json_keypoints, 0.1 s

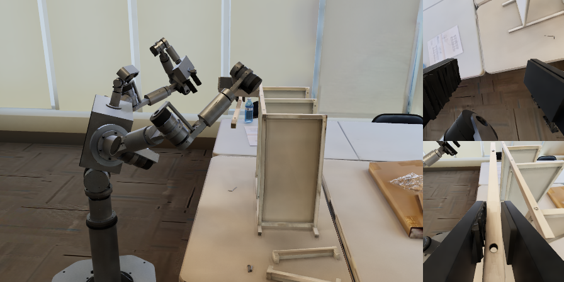R 605 -313 596, 27 82 -51, 95 -31 -1, 16. L 555 441 470, 56 0 -83, -43 -86 -29, 72. Base. Head -20 45. Camera 194 -1844 996, 18 92 -34, 98 -19 0
{"right": {"points": [573.3, -411.3, 657.2, 588.3, -307.8, 595.7, 622.1, -319.0, 595.5]}, "left": {"points": [488.0, 440.7, 569.0, 535.7, 401.8, 456.2, 574.9, 480.5, 483.1]}, "base": [0.0, 0.0, 0.000], "head": [-0.348, 0.784]}

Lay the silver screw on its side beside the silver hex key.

{"right": {"points": [543.4, -433.0, 621.7, 562.0, -331.0, 560.6, 581.3, -336.5, 560.4]}, "left": {"points": [488.7, 438.1, 568.7, 535.9, 398.2, 456.1, 576.0, 476.5, 482.6]}, "base": [0.0, 0.0, -0.002], "head": [-0.346, 0.783]}
